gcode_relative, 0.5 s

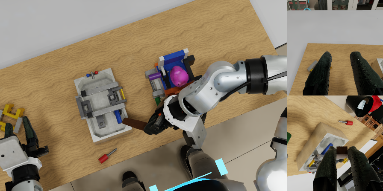R 208 9 171, 4 56 -83, -56 70 45, 15. L 312 271 204, 95 -2 -31, -2 -100 0, 25. Camera 85 78 951, 24 -10 -97, -38 -92 0

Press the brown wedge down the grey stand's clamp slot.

T1 G91 G1 X14.9 Y9.5 Z32.1 A0.9 B14.4 C-14.7 S0.0
T2 G91 G1 X0.0 Y0.0 Z0.0 A0.0 B0.0 C0.0 S25.5
